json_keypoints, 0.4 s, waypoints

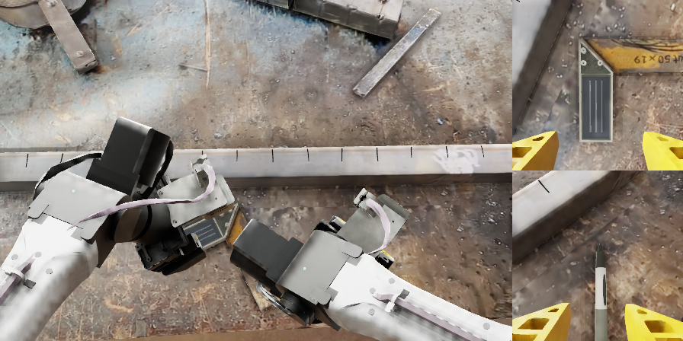R 201 -141 91, 50 -45 -74, -64 -77 4, 36. L 222 97 100, 16 -33 -93, -89 -45 1, 56. Camera 15 -4 857, 36 0 -93, 0 -100 -1
{"right": {"points": [141.5, -87.5, 180.5, 218.8, -119.8, 90.1, 183.1, -162.6, 92.1]}, "left": {"points": [203.5, 136.8, 211.5, 188.4, 79.4, 100.4, 256.5, 113.9, 99.6]}}

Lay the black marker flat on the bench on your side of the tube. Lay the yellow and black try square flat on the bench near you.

{"right": {"points": [142.7, -85.3, 188.7, 221.0, -116.2, 98.7, 185.4, -158.7, 99.4]}, "left": {"points": [205.8, 137.4, 218.2, 191.5, 78.6, 107.7, 260.1, 112.4, 107.3]}}
